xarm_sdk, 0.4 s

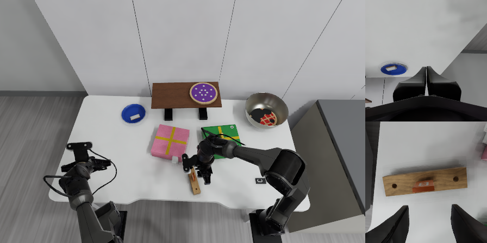R 190 -39 99, -4 16 -99, 99 12 -2, 43. L 201 388 195, 58 20 -79, -18 98 12, 0. Camera -131 37 982, 54 -1 -84, -1 -100 0
right.set_servo_cartesian([190.0, -39.1, 98.7, -178.9, -9.7, 96.8])
right.set_gripper_position(368)
left.set_servo_cartesian([201.3, 387.9, 194.5, 171.6, 37.2, -174.8])
left.set_gripper_position(0)

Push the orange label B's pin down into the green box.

right.set_servo_cartesian([179.6, -27.6, 96.3, -180.2, -10.9, 102.1])
right.set_gripper_position(370)
left.set_servo_cartesian([203.2, 392.6, 199.3, 169.7, 38.3, -175.9])
